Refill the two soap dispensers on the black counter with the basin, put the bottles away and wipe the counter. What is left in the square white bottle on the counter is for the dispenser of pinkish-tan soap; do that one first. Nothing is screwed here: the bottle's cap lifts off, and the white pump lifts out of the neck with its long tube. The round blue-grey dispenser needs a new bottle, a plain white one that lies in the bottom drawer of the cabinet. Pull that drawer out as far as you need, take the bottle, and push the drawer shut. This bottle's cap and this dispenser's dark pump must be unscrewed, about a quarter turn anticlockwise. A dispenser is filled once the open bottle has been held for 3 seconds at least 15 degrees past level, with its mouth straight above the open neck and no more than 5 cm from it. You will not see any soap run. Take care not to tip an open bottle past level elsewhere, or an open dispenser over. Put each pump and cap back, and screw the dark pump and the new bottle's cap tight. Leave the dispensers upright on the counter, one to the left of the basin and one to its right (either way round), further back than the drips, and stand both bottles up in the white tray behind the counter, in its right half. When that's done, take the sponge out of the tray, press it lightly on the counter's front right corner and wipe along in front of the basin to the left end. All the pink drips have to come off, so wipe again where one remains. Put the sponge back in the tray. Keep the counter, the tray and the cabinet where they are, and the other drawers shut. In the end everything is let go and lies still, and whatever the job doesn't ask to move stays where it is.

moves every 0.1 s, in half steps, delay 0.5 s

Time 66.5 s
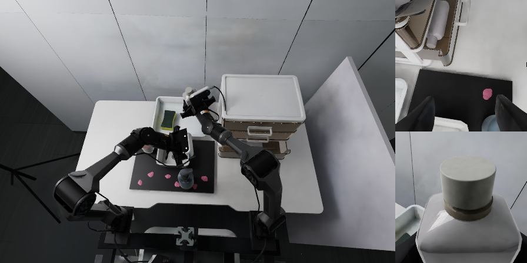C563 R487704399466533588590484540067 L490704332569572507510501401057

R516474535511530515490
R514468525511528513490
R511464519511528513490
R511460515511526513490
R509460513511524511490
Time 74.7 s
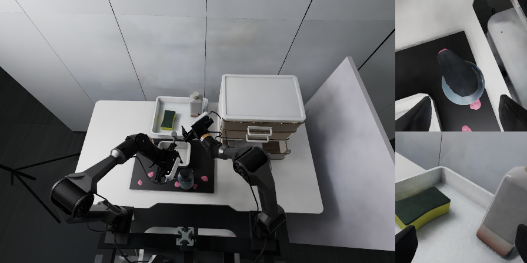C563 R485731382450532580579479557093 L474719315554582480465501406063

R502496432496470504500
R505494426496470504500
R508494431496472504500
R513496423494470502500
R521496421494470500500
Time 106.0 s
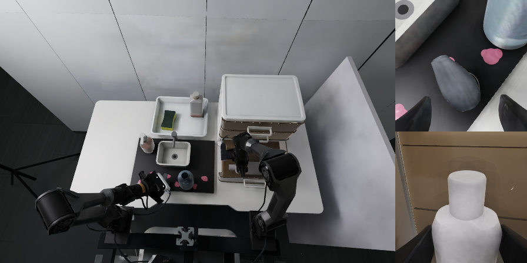C563 R544754329512598482505517598060 L451751310544582536560503420063

R506504498
R506504498
R506504498
R504490494500496500490 L492486493502504500500
R501474492500494500490 L481474487504506502500
R496468492500488498490 L488452495506512506500
R488462495500486498490 L496440502504514508500
R486462497502486500490 L504440508504516506500
R486460499502488500490 L519440515502518502500
R486456503502490500490 L529442522500518502500
R484454503502492500490 L538436530500518500500
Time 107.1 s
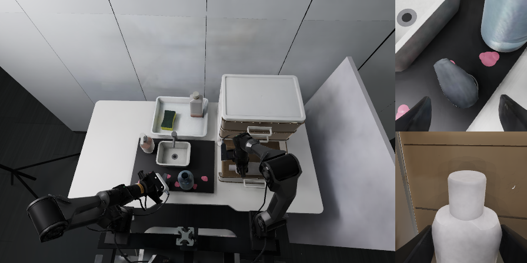C563 R545754328512598483505517598060 L451747310546580538558505419063

R486458505502494502490 L527454522498512500500
R490458505 L529460522496512500500
R492454503 L532460526496514500500
R492450503 L538450534496518500500
R490456505 L530462524496514500500
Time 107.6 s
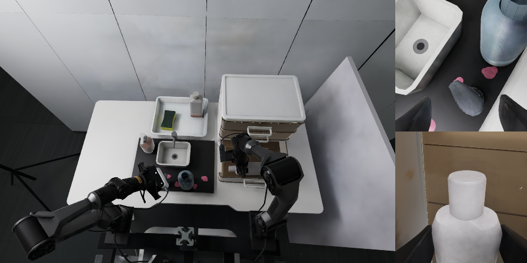C563 R543750327514597482500518598060 L454733314549579537549511413063

R490452505 L532462524496516498494
R490446505 L534460528496516496494
R490438503 L540450536496520496500
R490448503 L534462524496516496500
R482448503508500507490 L534462524496516494500
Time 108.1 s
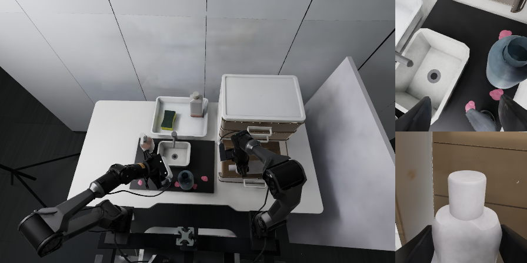C563 R543745326514597482498518598059 L461722322553578534540513409063

R472446506515502511490 L536460528496520494500
R466440508519504515490 L540450538496522492500
R470450506515504513490 L534462526496518494500
R464452508517506517490 L534462526496518492500
R455452513521508521490 L538458530496522492500
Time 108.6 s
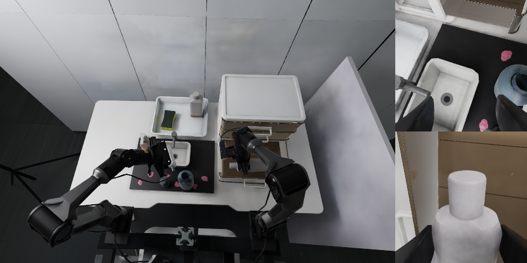C563 R543738327514597483498517598059 L467711330558576529531513406058

R447450517526510524490 L542450535495524490500
R435448522532512532490 L540452532495524490500
R429448525534514536490 L536458528495522490500
R425448525537516540490 L525478512494514492500
R424446527537518542490 L514494501494508494500
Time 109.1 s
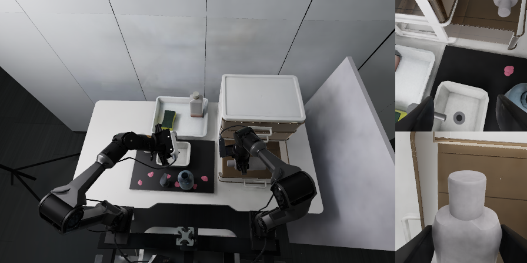C563 R540732327508599491500509600059 L474701338564573523520513403058

R424446529537518542490 L508504494494504496500
R424444529537518544490 L506506494494504498500
R426444531539518544490 L506506494494504498500
R426442531539518546490 L506506494494502498500
R428440531539518546490 L506504496
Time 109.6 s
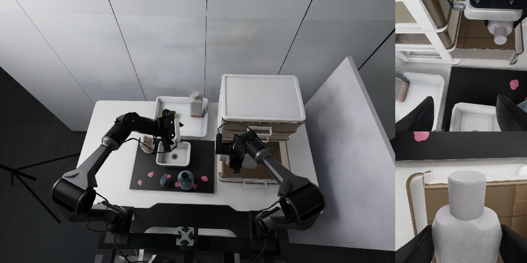C563 R529725331489599510510491599059 L480692345570569516508514401058

R428436533537518548490 L504502498
R430436533537518548490
R432436532537518550490
R436440532539518550490
R440444532539518550490
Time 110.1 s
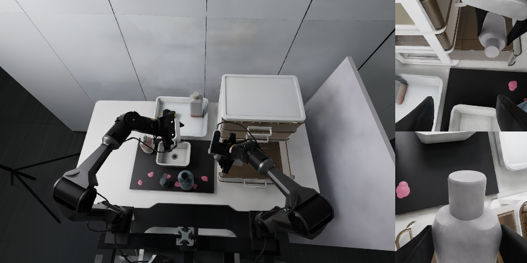C563 R517720335469589533527474593059 L480692345571569514507513401058

R442446532537520550490
R444450532535522550490
R448456531533522548490
R454456529533520544490
R463458524526516536490
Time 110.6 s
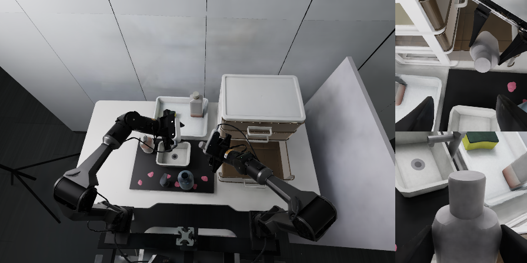C563 R506716339453569555545466582060 L481693345571569514507512401058

R467456522524514533490
R471458520522512531490
R473460518520510529490
R475460516520510527490
R481462511515506521490
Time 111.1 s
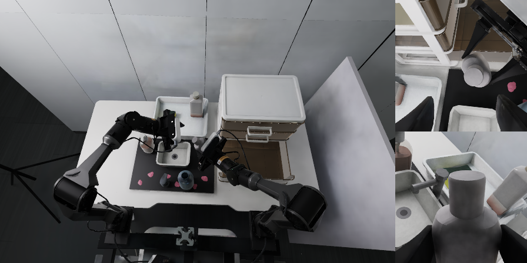C563 R497714343447544572564466569059 L481693345571569514507512401058

R483462511517506521490
R481462511517508523490
R481464509515506519490
R486464507513504515490
R490464507511502511490
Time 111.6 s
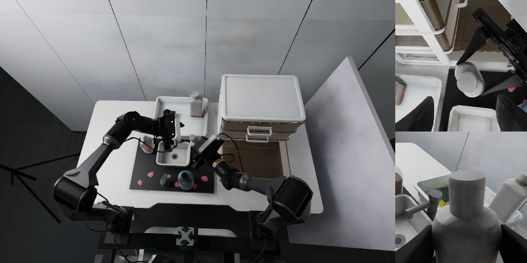C563 R493713346447530579573470561059 L481693345571569514507512401058

R490464507509502509490
R490466505509500509490
R490466505509500509490
R490468505508500507490
R492472504506500506490
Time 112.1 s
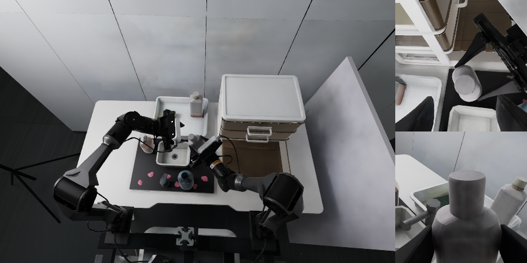C563 R491713347448523582577472557059 L481693345571569514507512401058

R494480502504500504490
R498486502
R500492502
R502494500
hold
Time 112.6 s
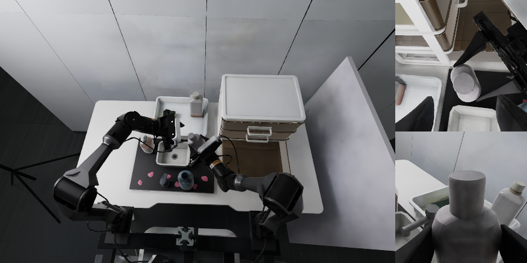C563 R491711347448520583578473556059 L481693345571569514507512401058

hold
hold
hold
hold
L510510503496502500500
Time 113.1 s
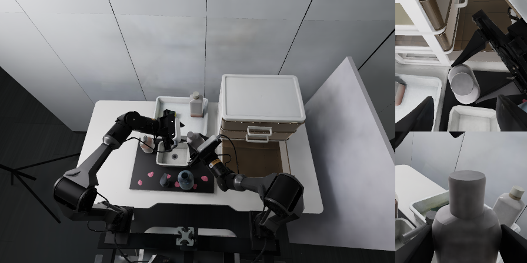C563 R490709348448518583579473556059 L481693345571569514507512401058

L520520507492504499500
L518518507494502498500
L522516505
L524510502500504498500
L526512502
L520510507
L519504509502500498500
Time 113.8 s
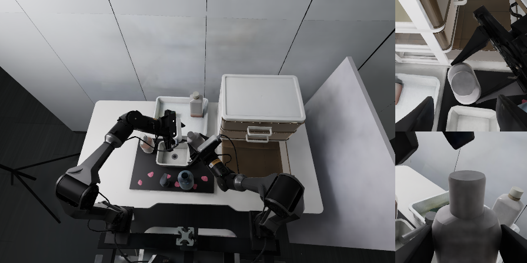C563 R490709348448518583579473555059 L482695346571570511507508401058

L519504509
L521504509
L521504509
L519504509
L513500509
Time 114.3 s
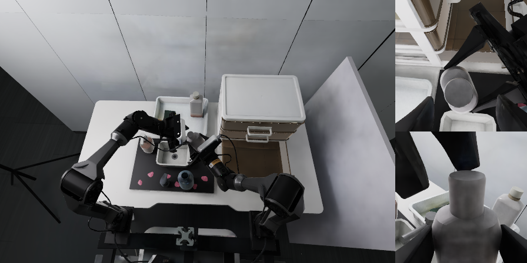C563 R490709348448518583579473555059 L485699345571570507505504400058

L508496507
L508494505
L506494506
L506494506506500498460
L506496506504500498460
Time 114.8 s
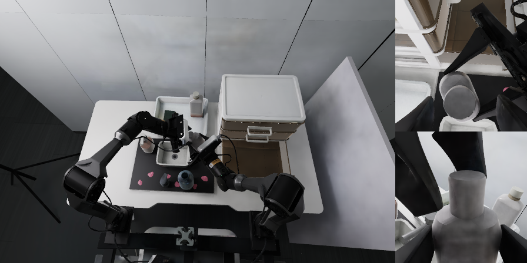C563 R490709348448518583579473555059 L487701345571570506505504400058

L504496504504500498460
L504498498502502498473
L502498498500502500474
L502498498500502500474
hold
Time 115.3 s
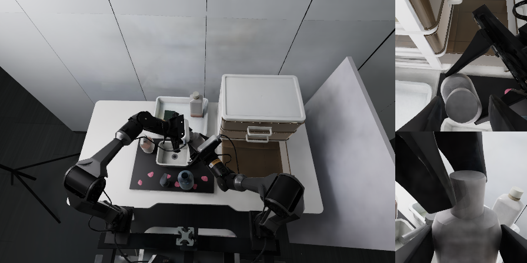C563 R490709348448518583579473556059 L488701346572569508506505400035

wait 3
R498502500500500500519
R498502500500500500519
R498500500500500500516
R498504500 L498496502
R498504500 L496496504
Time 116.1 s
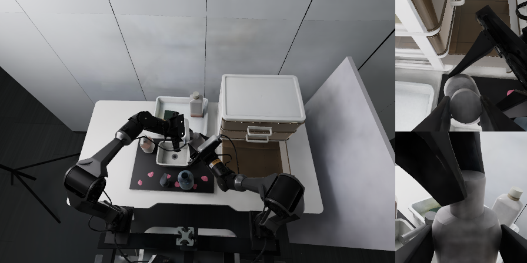C563 R490709348448518583579473555059 L488701347572569508506505400026

R498504500 L496496504
R498504500 L496496502
L498498502
R498504500 L498498502
R504506500504496500500 L500494502498494494490
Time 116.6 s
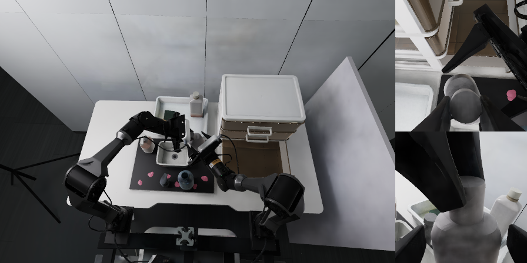C563 R490708348448517584579473555077 L489701346572569507505506400026

R510508499508494497500 L502492500493490490490
R514508499510492497500 L504490498489486485490
R518512499510494497500 L506490498487484483490
R516512499506496498500 L504490500489484483490
R510512499 L504490504491484487490
R508510499 L500492504495488490490
R508512499 L500496504498492496490
R510510499500500498460 L498498504
R510510499500500498460 L498500504
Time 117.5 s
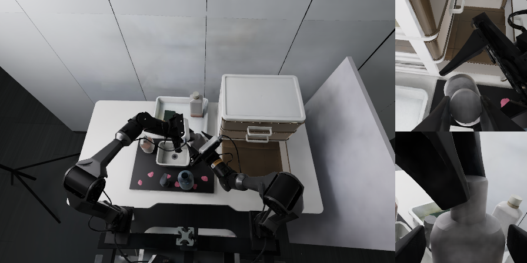C563 R491708348444513582576470557077 L490700345576565507510499401026

R506510498498500498460 L498498504
R502510496498500498460 L498498504
R502510498498500498460 L496498504
R502508498498500498460 L498498504
R502508498 L498496506
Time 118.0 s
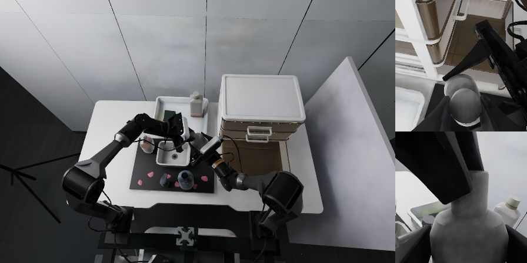C563 R492708348444512582576469557062 L490699345578562508514495401026

R502506498 L498496506
R502506500 L498496506
R502506500 L498496506
R502506500 L498496504
R502506500 L498496504
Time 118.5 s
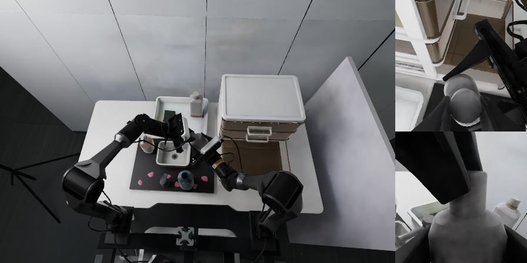C563 R492708348444511582576469557060 L490700345578562508515494401026

R502504500 L498496504
R502504500 L498496504
R502504500 L498498504
R502504500 L498498504
R500504500 L500498504498490498490
R500504500 L500500502494480498490
R500504500 L500502502488468499490
R502504500 L502504502486460499490
L502506500484456499490
L502506500484456499490
L502506498484456501490
L504508498484456501490
L504506498484458501490
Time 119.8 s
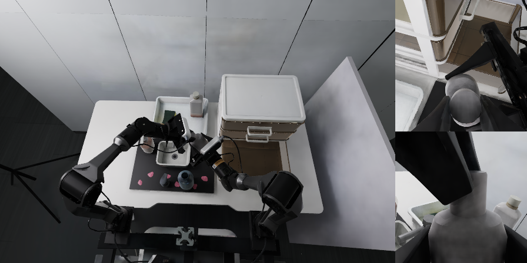C563 R492708348443512582576469557060 L490700345577562515527490404026

L502506498484458501490
L502506498484460503490
L502504500486460503490
R498496502 L502504500486460503490
R500494502 L502502500486460505490
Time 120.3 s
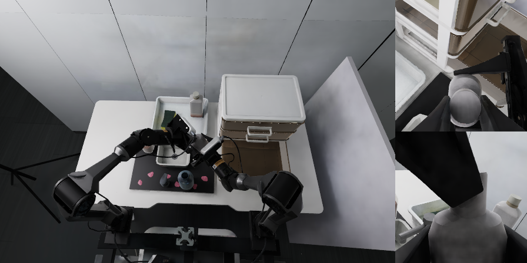C563 R492709347443512582576469557060 L490700345570564532556478420026

R498494502 L502502498486460505490
R498496502 L502504498484460505490
R498496500 L500504500484460507490
L500504500484460507490
L500504500484460507490
